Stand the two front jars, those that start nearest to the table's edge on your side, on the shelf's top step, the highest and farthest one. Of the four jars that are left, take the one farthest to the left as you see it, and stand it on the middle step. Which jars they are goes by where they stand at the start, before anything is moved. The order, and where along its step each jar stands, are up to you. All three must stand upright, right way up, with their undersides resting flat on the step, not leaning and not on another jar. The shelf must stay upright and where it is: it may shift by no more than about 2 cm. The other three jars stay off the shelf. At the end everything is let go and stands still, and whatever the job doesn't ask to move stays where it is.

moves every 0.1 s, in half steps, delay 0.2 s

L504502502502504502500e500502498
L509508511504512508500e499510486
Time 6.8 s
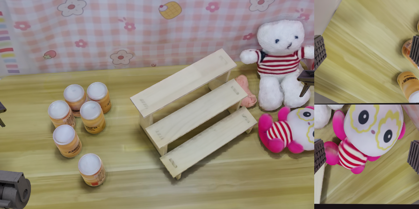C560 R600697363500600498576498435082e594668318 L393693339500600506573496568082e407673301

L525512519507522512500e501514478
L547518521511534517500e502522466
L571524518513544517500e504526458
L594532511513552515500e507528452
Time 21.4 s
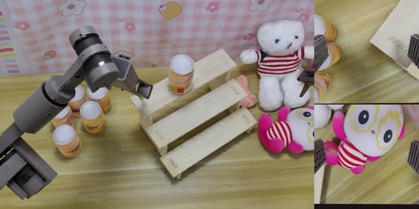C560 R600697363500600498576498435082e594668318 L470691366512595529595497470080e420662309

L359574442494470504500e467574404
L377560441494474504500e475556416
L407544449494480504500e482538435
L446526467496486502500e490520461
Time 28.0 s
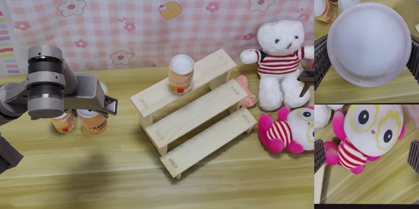C560 R600697363500600498576498435082e594668318 L465677350502597524600500491063e411644323

L599498556500512500490e553442523
L591496559502512500490e553440519
L575492556504508500490e545446515
L555492547504504500490e538456508
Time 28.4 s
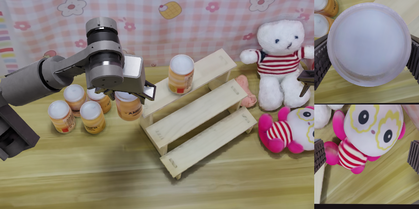C560 R600697363500600498576498435082e594668318 L486677362505597523598499482063e420634327

L530494532504504500490e522474505
L511496513e508490502
hold
hold
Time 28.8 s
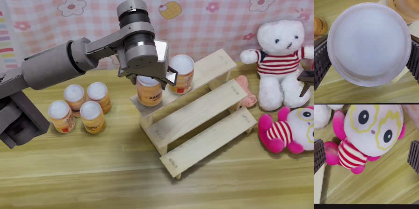C560 R600697363500600498576498435082e594668318 L492676367506597525598500480063e425629329

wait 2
L500504500
L500508500
L500508500
L500508500e494488506
L502508500e492484508
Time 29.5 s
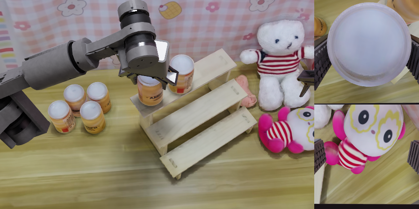C560 R600697363500600498576498435082e594668318 L492676367506597525598499479063e425628329

L500506500
L498504500
L500504500
L500506500
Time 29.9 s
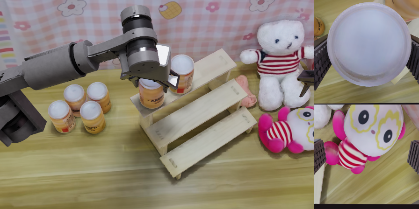C560 R600697363500600498576498435082e594668318 L493678366506597525597500478063e424628329

L500506500e496486506
L500504500e494482508
L496502504
L500504502500498502490
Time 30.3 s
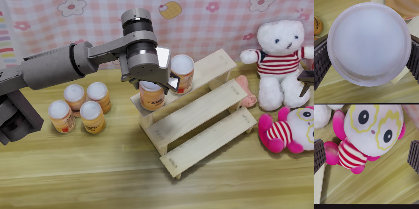C560 R600697363500600498576498435082e594668318 L493680366506597525597500478063e423627330

L500506500
L500504498
L500504500
L502506500e492488506
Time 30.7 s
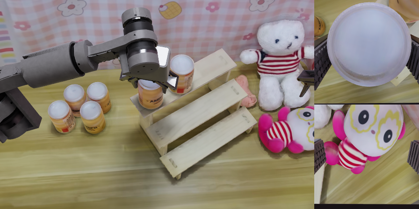C560 R600697363500600498576498435082e594668318 L493680367505597525598500479063e423625330

L502504500e492484506
hold
hold
hold
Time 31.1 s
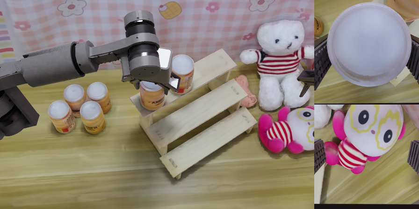C560 R600697363500600498576498435082e594668318 L493681367505597525598501478063e422624330

hold
L498500500500500500519
L498498500500500500519
L500498500500500500516
L500500500500500500506
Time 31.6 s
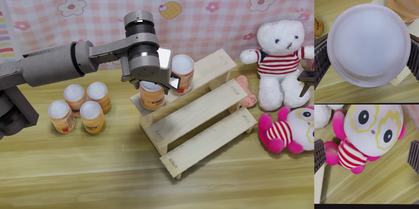C560 R600697363500600498576498435082e594668318 L493681367505597525598500478077e422624330

hold
hold
L496476494e500494502
L485428477e502484504
L476394469e504476506
